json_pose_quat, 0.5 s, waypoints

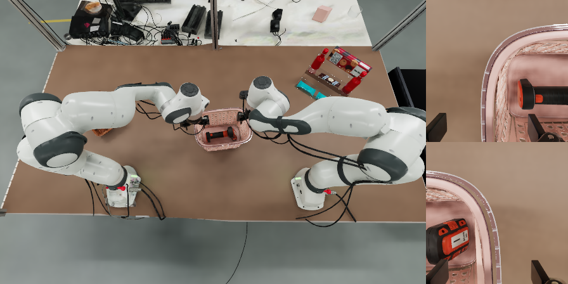R 294 -180 176, -2 -3 -100, 10 -100 3, 88. L 257 113 176, -1 2 -100, 14 -99 -2, 88. Camera -183 7 1174, 34 1 -94, 2 -100 0
{"right": {"position": [0.294, -0.180, 0.176], "rotation": [0.014, 0.999, 0.048, -0.013], "gripper": 0.088}, "left": {"position": [0.257, 0.113, 0.176], "rotation": [0.008, -0.998, -0.068, 0.003], "gripper": 0.088}}

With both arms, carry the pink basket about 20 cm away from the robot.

{"right": {"position": [0.291, -0.174, 0.245], "rotation": [0.002, 0.998, 0.060, -0.001]}, "left": {"position": [0.256, 0.115, 0.245], "rotation": [0.001, -0.998, -0.057, 0.002]}}
